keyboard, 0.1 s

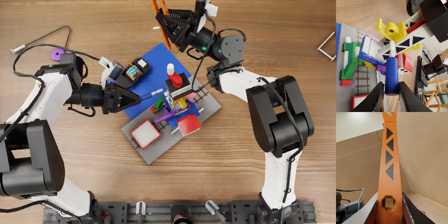R -22 587 444, -86 -35 37, 23 39 89, 22. L -97 719 272, 94 35 4, 30 -72 -62, 14. Camera 890, -1 95 31, 100 1 0

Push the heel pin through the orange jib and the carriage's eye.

R> a2 f5 s1 k4 q1 j1 x22 L> x14
